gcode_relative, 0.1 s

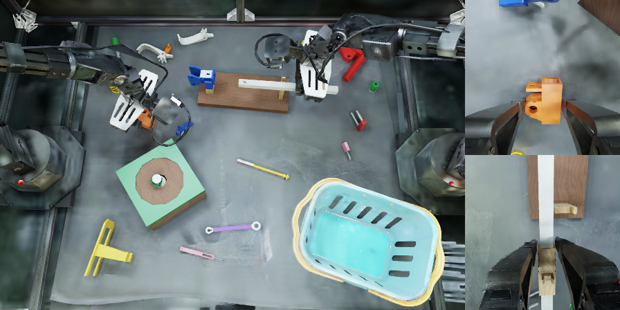R 175 -136 102, 3 24 -97, 100 -8 1, 18. L 137 238 12, -1 -1 -100, -91 41 0, 42. Camera -248 -5 862, 32 2 -95, 2 -100 -2

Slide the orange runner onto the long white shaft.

T1 G91 G1 X-0.9 Y-0.3 Z9.7 A-0.1 B0.1 C0.1 S0.0
T2 G91 G1 X-1.0 Y0.1 Z10.5 A0.5 B0.5 C0.5 S0.0
